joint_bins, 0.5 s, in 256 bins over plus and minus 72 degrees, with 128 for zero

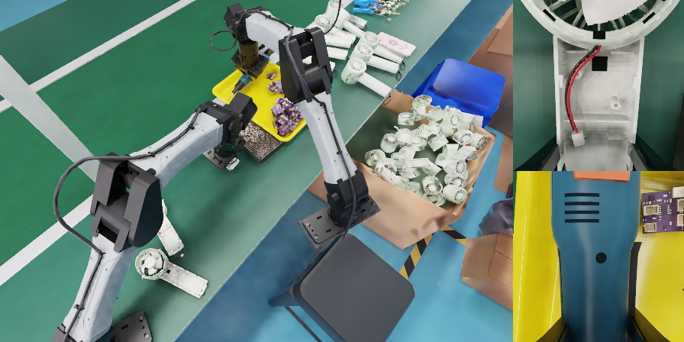R joints 0 143 129 -60 10 60, 548 -340 42, 26 -17 -95, -86 -50 -15, 31. L joints -59 143 124 -61 -16 -80, 304 -119 25, 32 -1 -95, 34 -93 13, 40. Camera -125 6 698, 44 -24 -87, -48 -88 -1

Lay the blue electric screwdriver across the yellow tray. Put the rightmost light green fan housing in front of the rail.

129 128 122 134 129 128 0 128 129 125 131 128 128 0
